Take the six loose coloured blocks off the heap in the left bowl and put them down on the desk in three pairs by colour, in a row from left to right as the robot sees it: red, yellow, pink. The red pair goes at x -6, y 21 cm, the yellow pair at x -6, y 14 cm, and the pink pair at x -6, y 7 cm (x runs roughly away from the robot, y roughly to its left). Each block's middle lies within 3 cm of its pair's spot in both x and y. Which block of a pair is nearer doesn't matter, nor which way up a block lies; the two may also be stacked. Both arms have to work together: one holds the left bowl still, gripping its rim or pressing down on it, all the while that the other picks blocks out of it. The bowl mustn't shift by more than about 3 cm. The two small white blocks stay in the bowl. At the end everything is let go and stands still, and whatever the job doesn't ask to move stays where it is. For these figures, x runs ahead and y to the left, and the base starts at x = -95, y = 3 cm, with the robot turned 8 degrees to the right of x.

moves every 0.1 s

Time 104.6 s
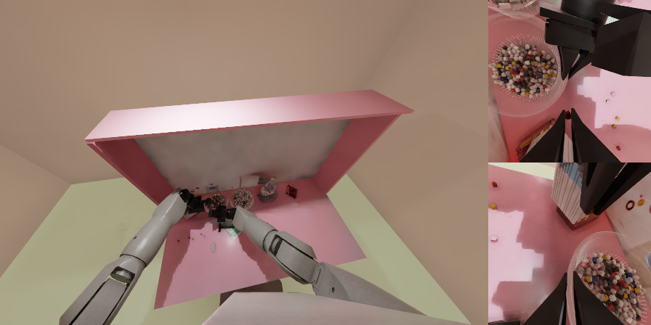C549 R445735339421557522503467594007e540637259 L434719336533595500505499400007e406635233 E500549

R502501500 L478509461501488500500
R502501500 L478510462501490500500
R502502500 L477512464499495501500
R502502500 L477513466
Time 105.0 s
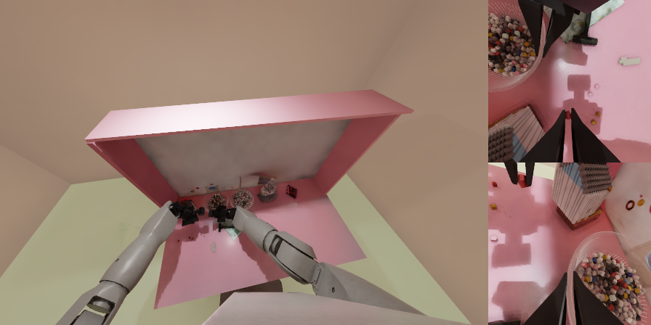C549 R445735339421557522503467594007e540637259 L427723322532595505516499401007e400634218 E500549

R502501500 L474514472
L473514474
R501501500 L472516475
R501501500 L472518473
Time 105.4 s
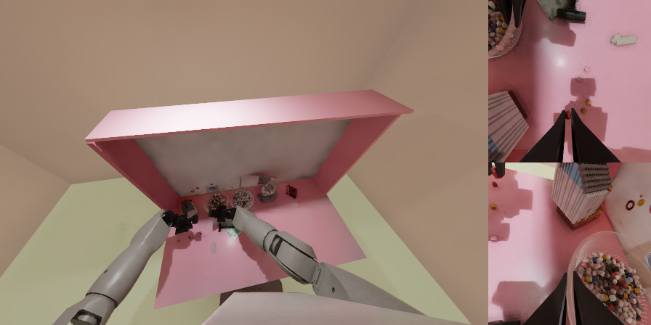C549 R445735339421557522503467594007e540637259 L418728313532595505516500401007e397632212 E500549

R502502500 L473519474
R502502500 L473519475
R501501500 L473521477
R501501500 L477520480
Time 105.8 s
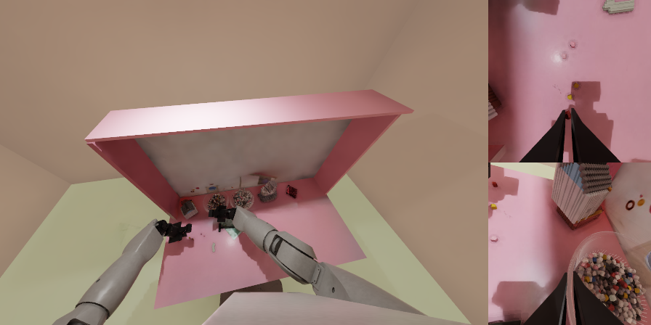C549 R445735339421557522503467594007e540637259 L409737304532595505516500401007e396631208 E500549

R502502500 L484514487
R501501500 L489513492
R502501500 L492514495
R502501500 L492513496
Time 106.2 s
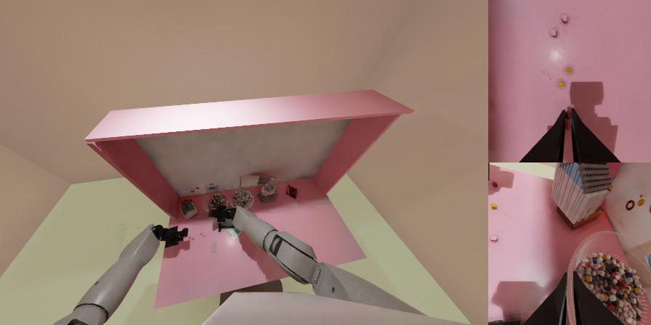C549 R445735339421557522503467594007e540637259 L403742301531595505517500401007e396631207 E500549

R501502500 L497512496
R501502500 L499510497
L498507499
L497506499
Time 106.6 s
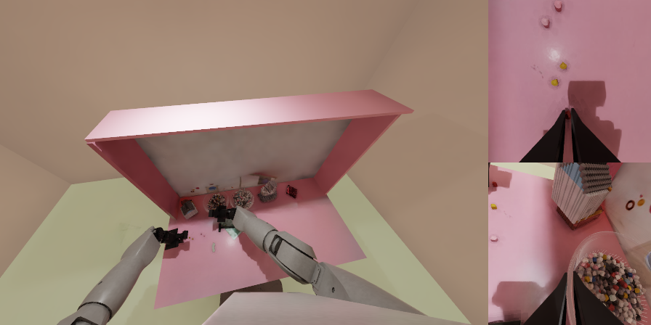C549 R445736339421557522503467594007e540637259 L402746299532595505516499401007e397632208 E500549

L496506499
L497506499
L498506499
L500503500501500499514
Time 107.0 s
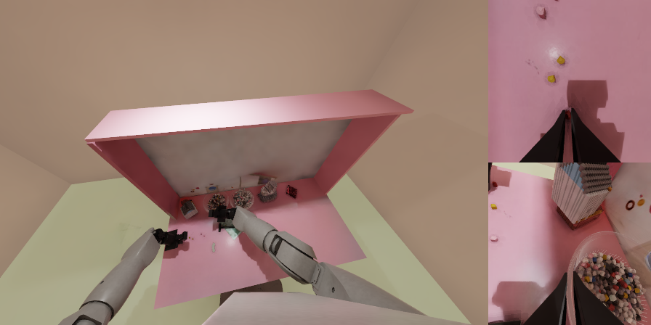C549 R445736339421557522503467594007e540637259 L401749298532595505516500401009e398633209 E500549

R502501500 L500500501501500499508
R502501500
R502501500
R502502500
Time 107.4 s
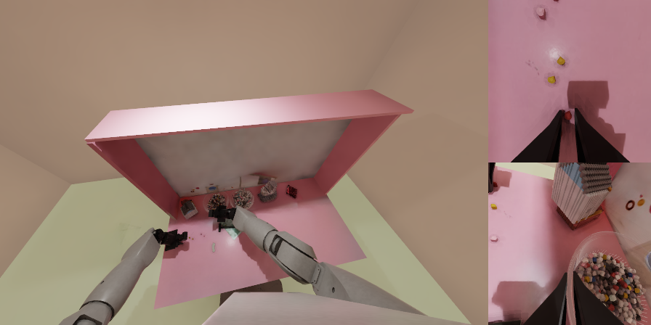C549 R445735339421557522503467594007e540637259 L401749298532595505516500401016e398633209 E500549

R501502500
hold
hold
R502501500
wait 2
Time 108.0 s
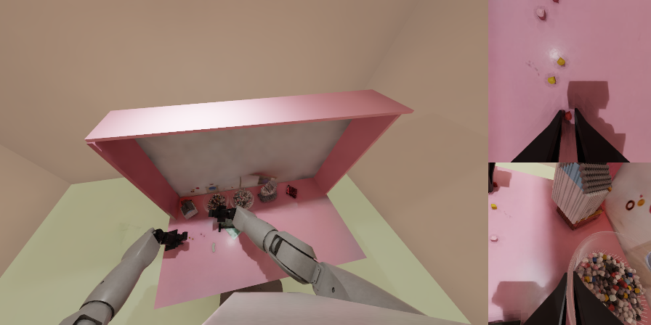C549 R445735339421557522503467594007e541637259 L402749298532595505516500401016e398633209 E500549

R501501500
hold
R502502500
R502499500500500499523 L500493500
R501496500500500499523 L500485500
R500494501500500501515 L498476499500500501509
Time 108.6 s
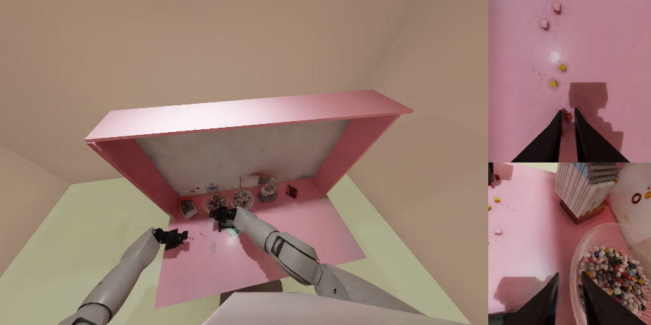C549 R448738338423560521502469595029e542638258 L403745299533594506516500401017e397632207 E500549

R495490504501500503500 L493471498499500501509
R492486505502500503500 L490467496499500501521
R491482504502500503500 L488465496500500501517
R492485504501500503500 L491478496500501501509
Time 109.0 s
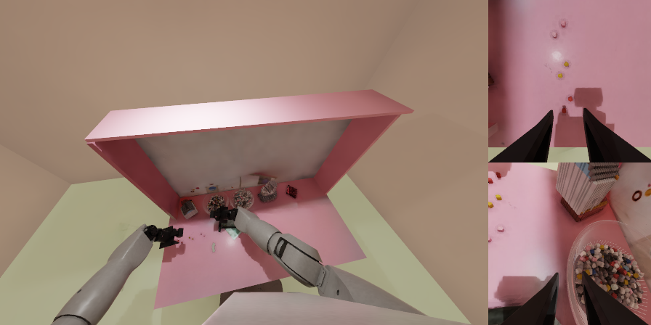C549 R449737337424561521502469595029e546640257 L400732299533594506517501401038e390626202 E500549

R491475500501500504500 L491480495499501501512
R489464497502500504500 L492474496499500501511
R494457492503499504511e543512490 L495474496500500500506
R500457489502500504511e545510491 L490479496
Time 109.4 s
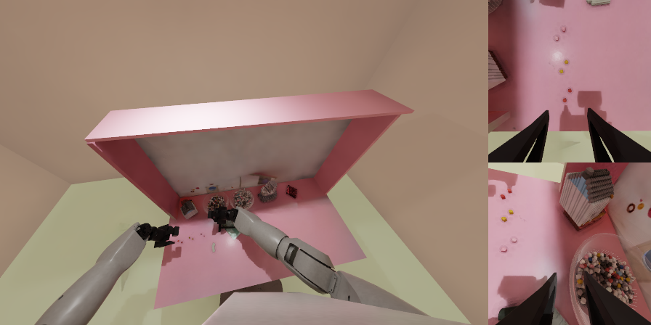C549 R448728333424561521501469595037e556643253 L398723299533594507517501401048e386621199 E500549

R504458491502500504506 L492484496
R501469497502500504500 L497491495
R499474495502499504511 L498495497
R498474493502500504511 L499496498
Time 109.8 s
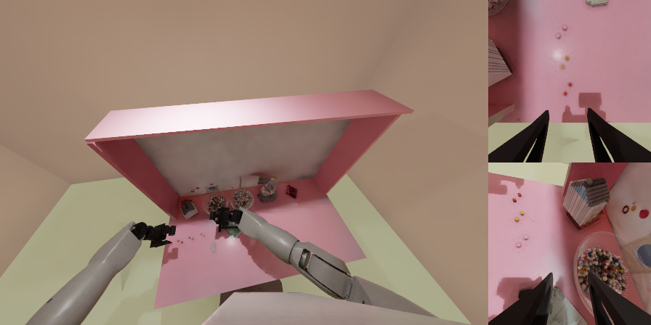C549 R453722329424562521501469595047e568646250 L396719298532594506517501401048e383618198 E500549

R498472492502499504506 L499496498
R501478495502500503500 L498496498
R499480498502500504500 L497496499
R497481499502500504500 L497497499
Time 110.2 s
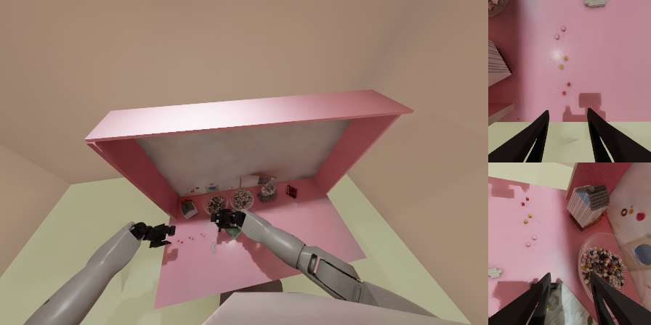C549 R456719325424562521501469595049e574647247 L396718298532594506517501401048e383618197 E500549

R495481499502499504500 L498498499
R494479500502499504500 L498498499
R494479500502500504500 L498497499
R494480500502500504500 L498497500
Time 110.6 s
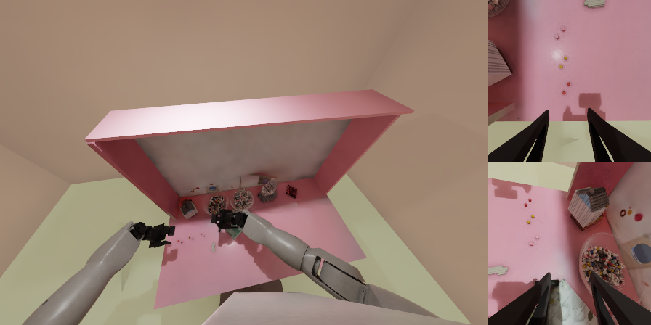C549 R457716324424562521501469595049e577647245 L396717297532594506517501401048e382617197 E500549

R493483501502499504500 L498498500
R492484504502499504500
R491484505502500504500
R490484505502500504500
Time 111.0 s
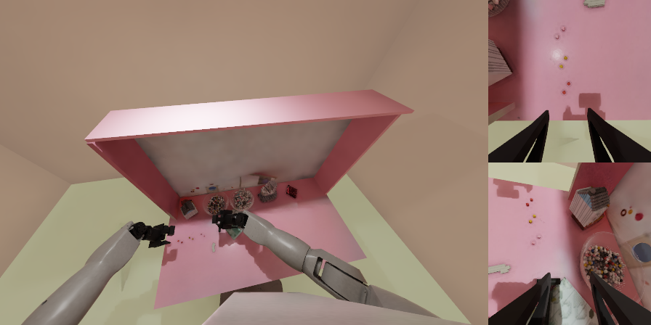C549 R458716323424561521501469595049e578647245 L396717297532595506517500401048e382617197 E500549

R490484504502500504500
R493488504502500503500
R496493503
R498496502
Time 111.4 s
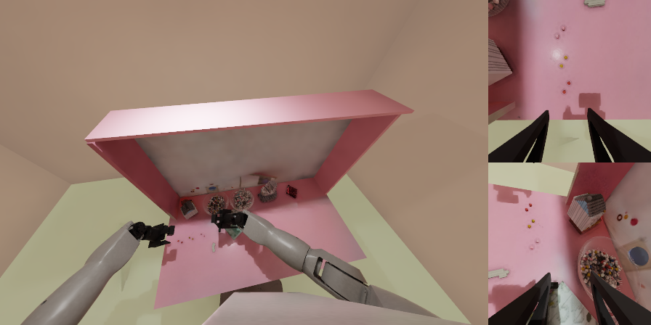C549 R457714323423560522502468595049e578647245 L395717297532595506517500401048e382617197 E500549

R499497501
R498497501
hold
hold
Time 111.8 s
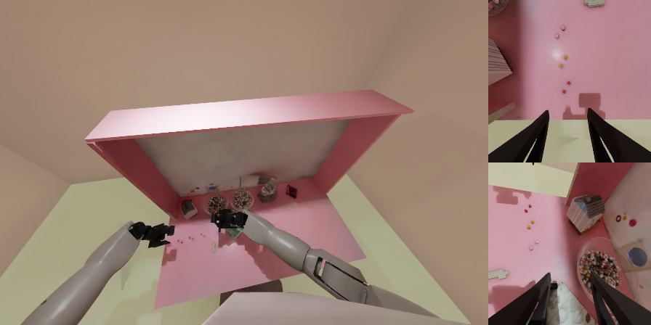C549 R456713324422559522502468595049e578647245 L395717297532595506517500401048e382617197 E500549

hold
hold
hold
hold
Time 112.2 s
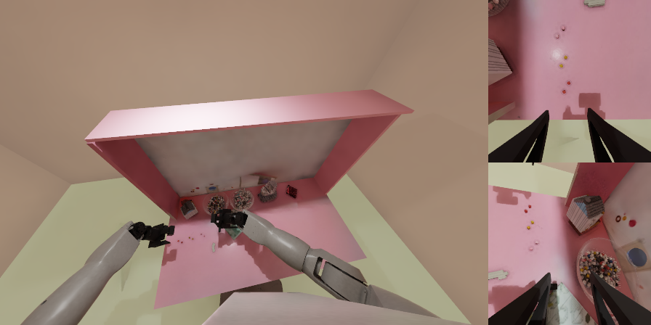C549 R456713324422559522502468595049e578647245 L395717297532595506517500401048e382617197 E500549

hold
hold
hold
hold
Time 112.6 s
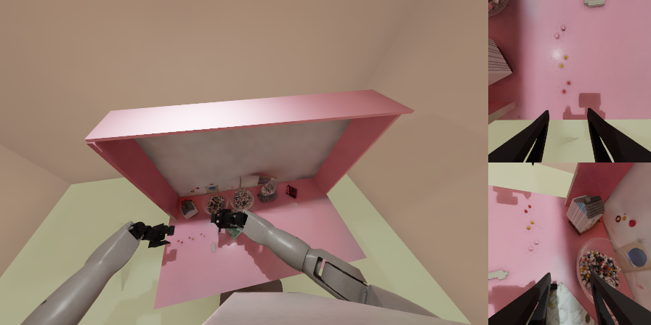C549 R456713324422559522502468595049e578647245 L395717297532595506517500401048e382617197 E500549

hold
hold
hold
hold
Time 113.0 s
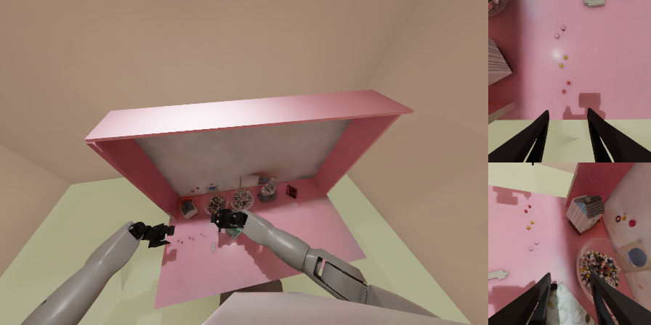C549 R456713324422559522502468595049e578647245 L395717297532595506517500401048e382617197 E500549

done
